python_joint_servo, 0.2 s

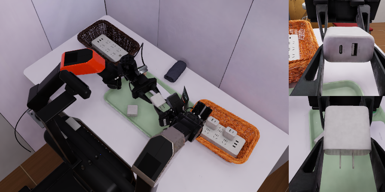R joints 4 96 -62 22 69 -55, 290 -157 196, 18 95 -26, 98 -19 -2, 47. L joints -41 132 -76 -68 -60 -12, 296 -125 195, -19 -97 12, -98 20 4, 47. Camera -163 -492 1115, 40 37 -84, 68 -74 0
right.servo_j([0.073, 1.675, -1.076, 0.385, 1.212, -0.961])
right.gripper.move(0.047)
left.servo_j([-0.716, 2.310, -1.329, -1.195, -1.045, -0.214])
left.gripper.move(0.047)

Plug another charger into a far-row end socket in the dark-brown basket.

right.servo_j([0.072, 1.675, -1.077, 0.385, 1.213, -0.961])
right.gripper.move(0.002)
left.servo_j([-0.716, 2.310, -1.332, -1.192, -1.045, -0.214])
left.gripper.move(0.003)
